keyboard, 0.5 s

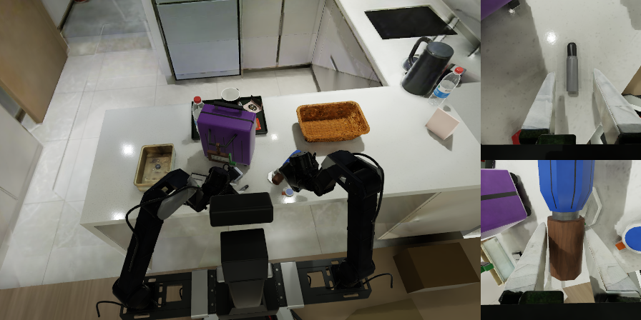R 143 942 551, -34 75 57, 58 64 -51, 35. L -34 965 499, 52 70 49, 69 0 -73, 37. Camera 1018, -2 83 55, 100 2 0

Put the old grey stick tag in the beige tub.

R> d2 f4 w2 k2 j3 x35 L> d2 w1 e1 x1
